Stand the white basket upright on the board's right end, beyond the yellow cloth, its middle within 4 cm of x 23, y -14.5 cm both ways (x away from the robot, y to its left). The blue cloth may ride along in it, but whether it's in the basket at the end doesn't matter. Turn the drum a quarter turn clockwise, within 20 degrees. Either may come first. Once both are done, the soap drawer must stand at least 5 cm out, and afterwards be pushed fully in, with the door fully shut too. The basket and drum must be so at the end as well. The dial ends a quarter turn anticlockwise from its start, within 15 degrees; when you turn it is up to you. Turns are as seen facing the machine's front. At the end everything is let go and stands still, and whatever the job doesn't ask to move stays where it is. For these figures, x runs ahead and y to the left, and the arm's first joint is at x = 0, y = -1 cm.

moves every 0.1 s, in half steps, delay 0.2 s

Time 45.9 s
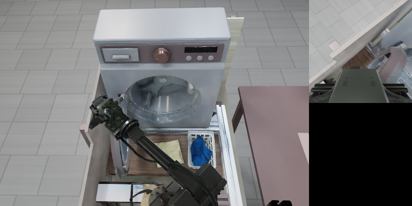C554 R456653349473586543430512430000

R560502503505526504500
R569502507504530506500
R562500509504528506500
R557500515504526506500
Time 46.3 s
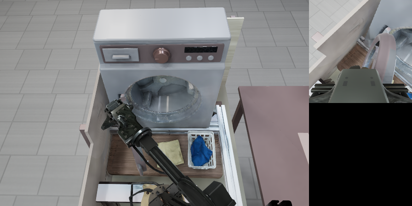C554 R467653349478584549419512443000

R567502522506530507500
R562502519505528504500
R558502527505528504500
R560500536507530508500
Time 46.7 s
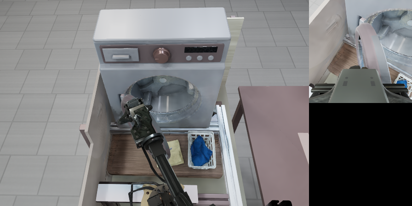C554 R480654352486583554408509462000

R555500534506528505500
R554502540505530504500
R548502548506528507500
R544504544505524504500
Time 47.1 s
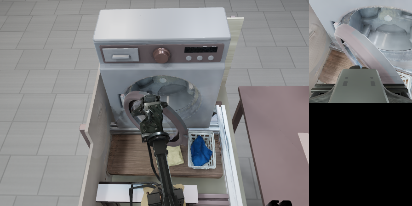C554 R488654357491581558403506476000

R535498540505520502500
R526496538505518502500
R525498536505518502500
R521496531505514502500
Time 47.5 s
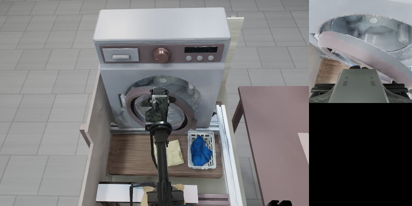C554 R494655364496580560401503490000

R519498522504510502500
R515496520504508500500
R513496519504508500500
R513496519504508500500
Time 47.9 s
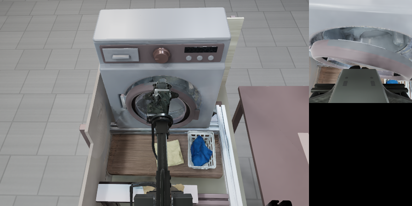C554 R497655369499579561400500498000

R513496519504508500500
R513494519504510500500
R514496517504508500500
R510498511505504498500
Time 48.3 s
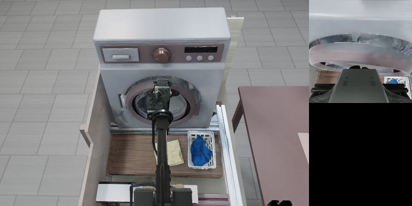C554 R498655372501579562400499503000

R507496508
R506496505
R506496505
R506496505
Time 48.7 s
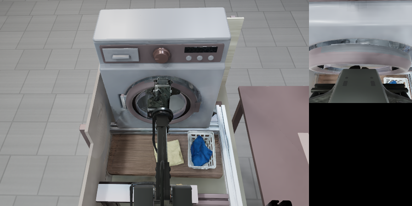C554 R498655373502578563400499505000

R506496505
R505498502
R504498502
hold
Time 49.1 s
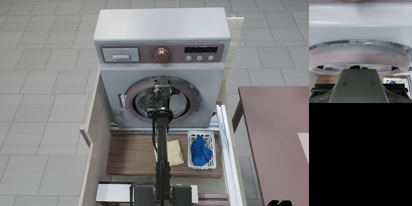C554 R499655373503578563400499505000

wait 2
R499488478500500500540
R499478458500500500540
R499480460500500500540
R497462453498500499522
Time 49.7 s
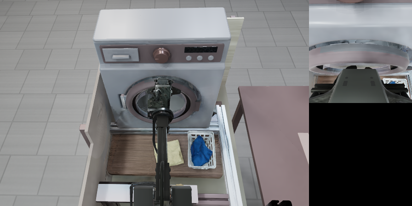C554 R499653372503577564400500505020

R497448439496500500509
R497458459
R497480483
R496502494
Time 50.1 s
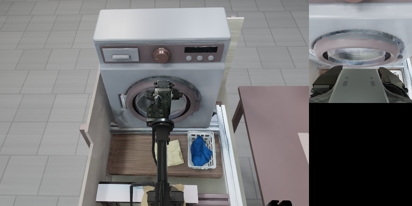C554 R499644362504576565400500506051

R498502495
R498504495
R496504494
R497502497
hold
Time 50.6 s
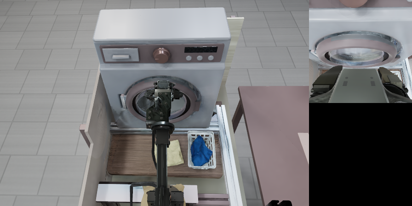C554 R499644362504576565400500506051

hold
hold
hold
hold
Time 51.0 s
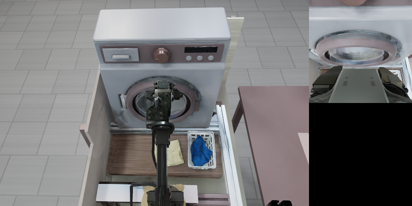C554 R499644362504577564400500506051

hold
hold
hold
hold
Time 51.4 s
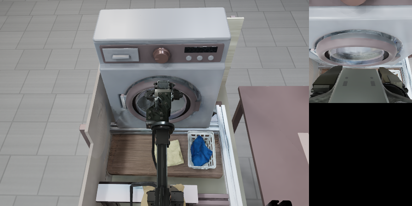C554 R499644362504577564400500506051

hold
hold
hold
hold
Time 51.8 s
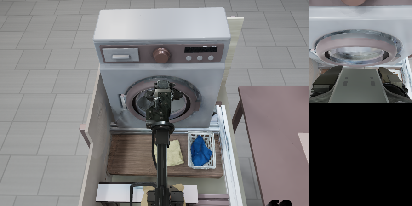C554 R499644362504577564400500506051

done
